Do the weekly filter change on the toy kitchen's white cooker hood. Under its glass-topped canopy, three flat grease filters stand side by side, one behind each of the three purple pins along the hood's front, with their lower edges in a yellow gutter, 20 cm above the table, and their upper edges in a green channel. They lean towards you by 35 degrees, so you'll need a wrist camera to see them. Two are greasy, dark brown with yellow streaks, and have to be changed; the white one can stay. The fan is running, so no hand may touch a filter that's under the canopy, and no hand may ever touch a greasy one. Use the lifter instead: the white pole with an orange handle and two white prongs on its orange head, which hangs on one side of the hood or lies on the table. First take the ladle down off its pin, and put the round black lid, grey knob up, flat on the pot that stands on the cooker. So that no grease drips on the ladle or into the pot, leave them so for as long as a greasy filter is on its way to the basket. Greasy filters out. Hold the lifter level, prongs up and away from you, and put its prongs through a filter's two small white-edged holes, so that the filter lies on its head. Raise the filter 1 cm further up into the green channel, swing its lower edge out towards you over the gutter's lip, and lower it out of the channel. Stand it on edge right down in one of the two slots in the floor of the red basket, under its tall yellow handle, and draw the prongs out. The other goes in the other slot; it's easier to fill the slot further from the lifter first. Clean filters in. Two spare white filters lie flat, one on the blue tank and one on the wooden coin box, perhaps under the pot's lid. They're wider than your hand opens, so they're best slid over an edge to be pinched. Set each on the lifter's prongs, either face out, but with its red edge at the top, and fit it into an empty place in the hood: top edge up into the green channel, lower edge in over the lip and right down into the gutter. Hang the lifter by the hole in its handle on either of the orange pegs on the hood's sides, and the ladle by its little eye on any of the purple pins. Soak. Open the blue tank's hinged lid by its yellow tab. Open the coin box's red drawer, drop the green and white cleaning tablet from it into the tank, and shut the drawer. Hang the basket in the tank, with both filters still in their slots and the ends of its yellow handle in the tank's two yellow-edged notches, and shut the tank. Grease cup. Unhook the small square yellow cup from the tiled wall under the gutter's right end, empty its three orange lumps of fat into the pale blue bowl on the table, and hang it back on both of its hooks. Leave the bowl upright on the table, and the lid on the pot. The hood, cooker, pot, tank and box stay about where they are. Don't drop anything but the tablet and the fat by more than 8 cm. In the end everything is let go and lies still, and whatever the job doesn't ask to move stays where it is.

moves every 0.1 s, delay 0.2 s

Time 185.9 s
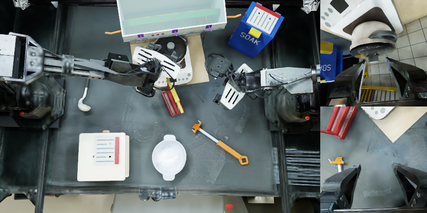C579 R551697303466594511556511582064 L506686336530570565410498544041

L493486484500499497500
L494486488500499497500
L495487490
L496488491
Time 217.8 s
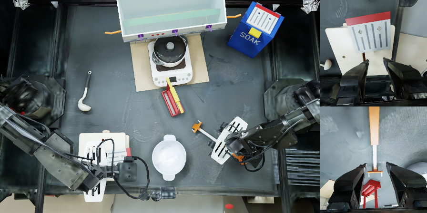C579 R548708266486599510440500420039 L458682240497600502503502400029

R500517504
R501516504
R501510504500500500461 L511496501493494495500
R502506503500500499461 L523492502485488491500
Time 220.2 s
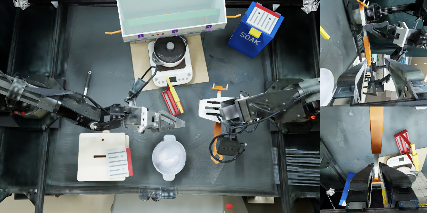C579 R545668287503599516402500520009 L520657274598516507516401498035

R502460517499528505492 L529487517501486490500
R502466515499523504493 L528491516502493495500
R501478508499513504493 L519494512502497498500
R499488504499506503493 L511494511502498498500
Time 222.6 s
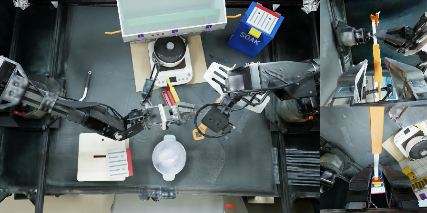C579 R547654294506599514418497557009 L531654281597503525504400500035

hold
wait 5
L509498504499500498500
L518496506498501497500
L524500508497502497500
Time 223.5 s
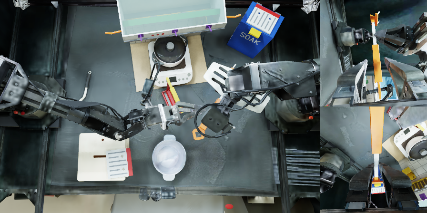C579 R547654294506599514418497557009 L531652281597502525503400499035

L524505511498501499500
L517505509
L514504506498500500500
L513506504
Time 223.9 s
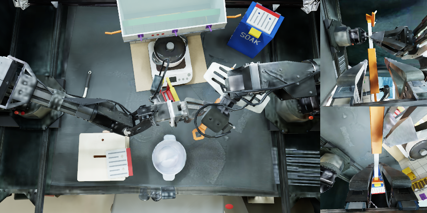C579 R547654294506599514418497557009 L538651283597500523499400501035

L510505504
L509504505
L510504505500500500500
L510504505
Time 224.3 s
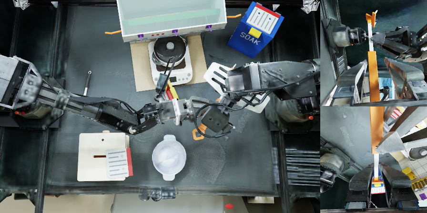C579 R547654294506599514418497557009 L540651284597500522499400502035

L507506504500500501464
L505505504499499501464
L503500504499499499478
L503497504499499499483
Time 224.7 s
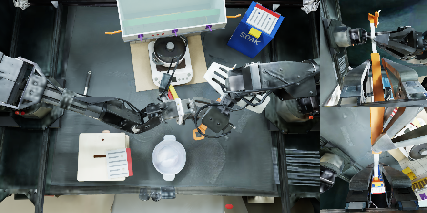C579 R547654294506599514418497557009 L542653284598501522501400501017

L503499504499499499483
L503497505499499499484
L503497504
L503498504
L501498502
L499499499499500499490
L499499499
L499498499
hold
hold
L499498501
hold
hold
hold
L500497500
L500498501
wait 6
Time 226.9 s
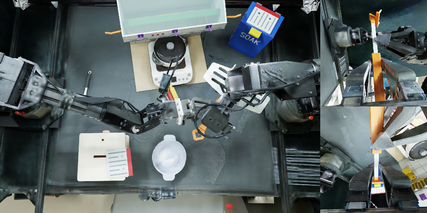C579 R547654294506599514418497557009 L542653284598501522500400502017

hold
hold
R500499500500500500529
R500500500500500500529
R501500501500500500521
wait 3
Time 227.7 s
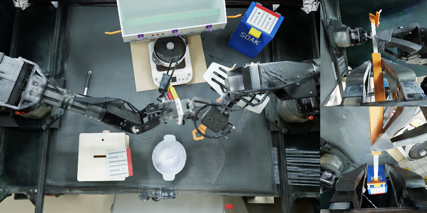C579 R546654294505599514418496557036 L542653284597500522499400502017

hold
R500489498
R497478495
R495470494500499501500
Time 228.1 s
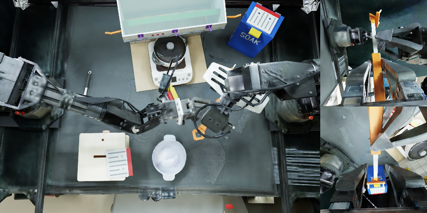C579 R547654294506599514418497557036 L542653284598500522500400502017

R495468493
R506471490500496500500 L489504505498495500490
R516475487500494500500 L477506512496488499490
R533486483501490500500 L461513519495480499490
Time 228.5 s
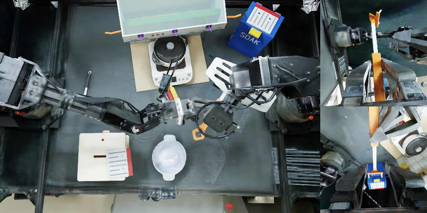C579 R547644292505599514418496557036 L541653285597500524499400503017

R545495479501487499500 L449521522494476499490
R550502479500485499500 L442521526496473500490
R548505480499484499500 L439522529498472502490
R538505485498487500500 L437520528502473504490
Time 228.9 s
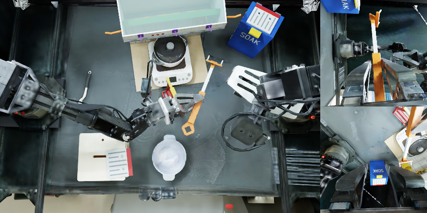C579 R560640286503599515411496546036 L526657292587500549495401509017

R529504489498490499500 L436519528504473505490
R515503494499495499500 L437516527506475506490
R507503497500497499500 L440515525507477507490
R502503498 L455512531506483505490
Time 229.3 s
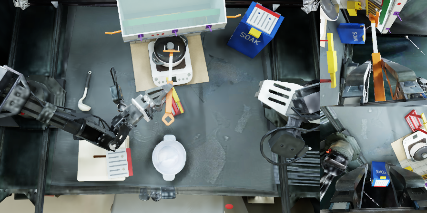C579 R571641282500599514406496535036 L504661302567501575496400505017

R500502498 L470509536504489503490
R500503498 L483507537502494502490
R500503497 L489506537502497502490
R500502498 L494507523
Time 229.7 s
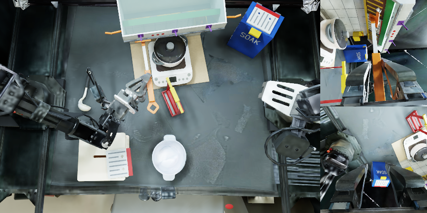C579 R572641282500599514406496535036 L492662312554499584498400500017

R500502498 L496507511
R500502499 L498507501
R499502499501500498500 L499506497501501502490
R499502500 L499507497
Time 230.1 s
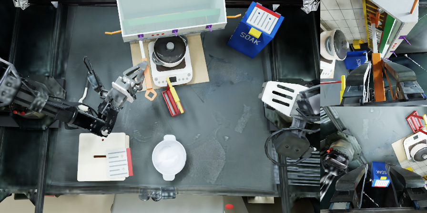C579 R572641282500599514406496535036 L491662318553499585499400499017

R499502500 L499506497
R498502499 L498507499
R499502499 L499506499
R498502499 L498506499
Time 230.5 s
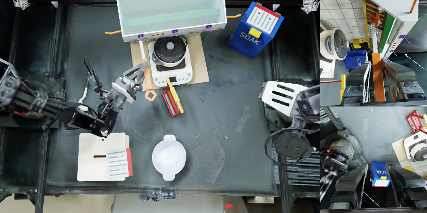C579 R572641282501599514406496535036 L491662317553499585499400499017

R499502498 L498507499
R498502499 L498507499
R499502499 L499506499
R499502499 L498507499
R499502499 L498506500
R499502499 L498507499
R498502499 L498506499
R498502499 L498507499
R498502499 L499507500
R498502499 L499506499
R499502499 L498507500
R499502499 L499507499
R499502499 L499507499
R498502499 L498507500
R498502499 L498506500
R499502499 L498506499
R498502499 L499506499
R498502499 L498507500
R498502499 L499507499
R498502499 L498507499
R498502499 L498507502502503501490
R498502499 L498507505503505499490
R498502499 L498506507503504500490
R499502499 L497505509502501502490
R499502499 L497505509
R499501499 L497504508
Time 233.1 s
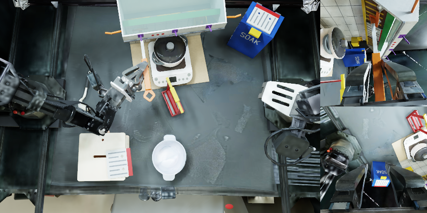C579 R572641282501599514406496535036 L491661318557496582497400498017

R499502499 L497504510502500503490
R498502499 L497503511502500503490
R498502499 L497504508502500503490
R498502499 L497506505502500503490
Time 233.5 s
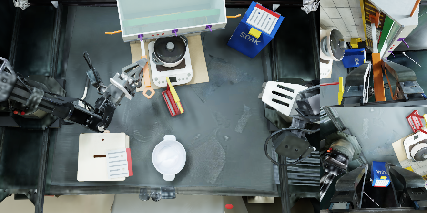C579 R572641282501599514406496535036 L491660320557497582497400498017

R499502499 L499506501501500502490
R499502499 L500505498501501501490
R499501499 L499506498
L499506499
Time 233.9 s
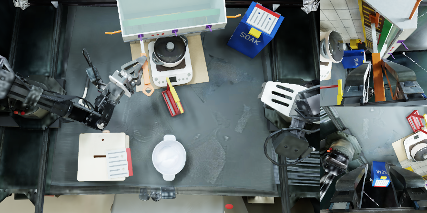C579 R572641282501599514406496535036 L490660321557496582497400498017

L499506499
L499506499
L499506499
L499506499
L499505499
L500505499
L500506499
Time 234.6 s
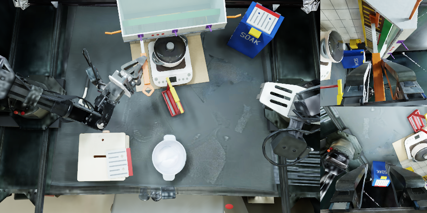C579 R571642282502599515406497535036 L490660321557496582496400498017

L500506499
L499506499
L499506499
L499506499
L499506499
L499506499
L499506499
L499506500
L499506500
L499506499
L499506499
L499506500
L499506499
L499506499
L499505499
L499506499
L501502496
L502497495
L503495493
L503494492
L503493493496500500490
L503492495493500500490
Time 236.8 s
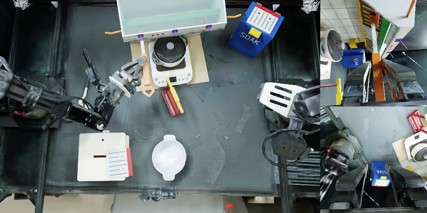C579 R571642282502599515406497535036 L491658320558496582497400498017

L502491496490501500490
L502490495489501499490
L502491497489500499490
L502491498489500499490
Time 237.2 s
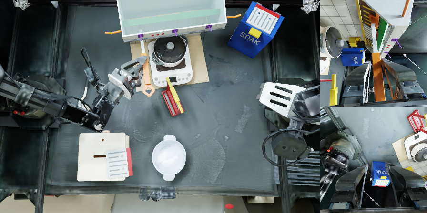C579 R571642282502599515406497535036 L491655319557505582496400509017

L503495500492500499490
L502498502495500499490
L502501501
L502502502
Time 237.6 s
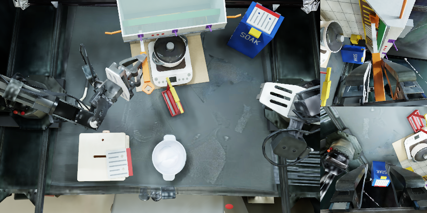C579 R571642282502599515406497535036 L491652319557512581494402519017

L501503500
L500505499501500502490
L500505499
L500505499
L501504499
L501504499
L501504499
L501505499
L501504499
L501504499
L501504499
L500505499
L501504499
L501505499
L501504499
L500504499
L501504498
L501504499
L501504499
L501504499
L501504499
L501504499
L501504499
L501504499
L501504499
L501504499
L501504499
L500512503
L499520507501500503490
L499523508
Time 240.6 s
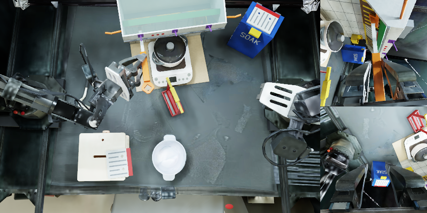C579 R571642282502599515406497535036 L491653319557513581494402519017

L498521509
L498520509
L498520509
L499519504502500501490
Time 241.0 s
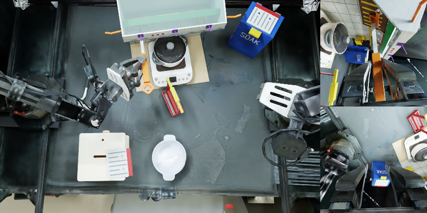C579 R571642282502599515406497535036 L490659320558513581496402519017

L499517500503501501490
L502513494504501501490
L505510490505500500490
L506510483506500500490
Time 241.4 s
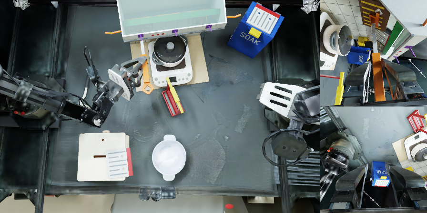C579 R571642282502599515406497535036 L490663321558512581496402517017

L507510478506500500490
L509503468507500501490
L510500459508500501490
L509497461509502501490
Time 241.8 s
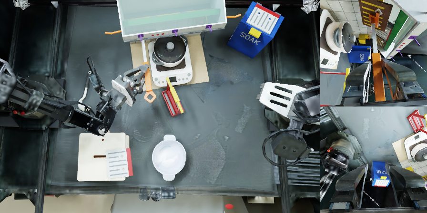C579 R571642282502599515406497535036 L493666314558506581497401510017

L509498467509505501490
L506501479509509502490
L504504485509513503490
L502507490511517505490
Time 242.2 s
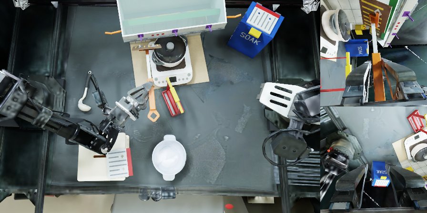C579 R571642282502599515406497535036 L496665302562498578497400500017

L503507492512520504490
L501505490511523503490
L499505490510524503490
L496503489508525502490
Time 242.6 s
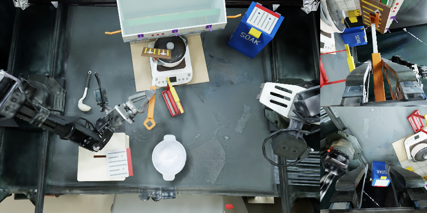C579 R571642282502599515406497535036 L497667296580492560501401486017

L494501487507525501490
L490500486504525501490
L487500486502524501490
L484500487500523501490
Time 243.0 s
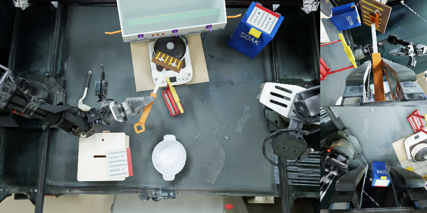C579 R571642282502599515406497535036 L496667291594490532497402478017

L482500487498523501490
L479502488496522502490
L477503489495521503490
L476505490493520505490
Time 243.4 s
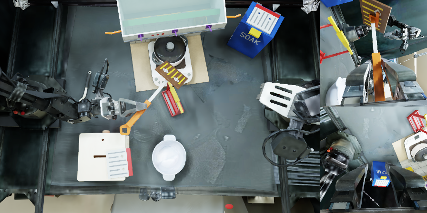C579 R571642282502599515406497535036 L491666285599490503491402484017

L475508490492519506490
L474514493491517510490
L474519494490516513490
L475528499489512518490
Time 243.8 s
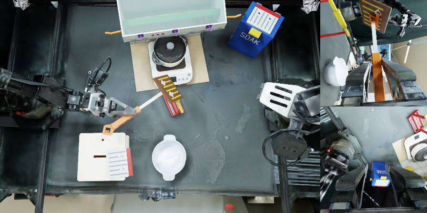C579 R571642282502599515406497535036 L483667280598495479494400497017

L477535502489509521490
L480541506489505524490
L483544509490502525490
L493538511494500517490
